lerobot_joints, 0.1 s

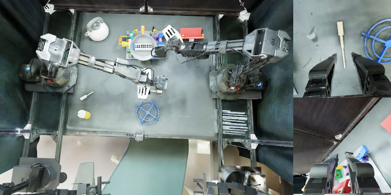R joints -14 -1 39 -79 44 -2, 235 -117 152, 78 31 -54, -29 -59 -76, 15. L joints -7 26 -1 0 50 -2, -63 -30 56, -3 -26 -97, -99 10 1, 30. Camera -291 -28 1016, 18 0 -98, 4 -100 0
{"right_j1.pos": -13.7, "right_j2.pos": -0.8, "right_j3.pos": 38.6, "right_j4.pos": -79.2, "right_j5.pos": 44.0, "right_j6.pos": -2.0, "right_grip.pos": 23, "left_j1.pos": -7.1, "left_j2.pos": 26.0, "left_j3.pos": -0.6, "left_j4.pos": 0.3, "left_j5.pos": 49.7, "left_j6.pos": -2.4, "left_grip.pos": 48}

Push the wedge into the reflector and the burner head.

{"right_j1.pos": -13.7, "right_j2.pos": -0.8, "right_j3.pos": 38.6, "right_j4.pos": -79.2, "right_j5.pos": 44.0, "right_j6.pos": -2.0, "right_grip.pos": 24, "left_j1.pos": -7.2, "left_j2.pos": 27.5, "left_j3.pos": -3.6, "left_j4.pos": 0.6, "left_j5.pos": 50.5, "left_j6.pos": -2.3, "left_grip.pos": 45}
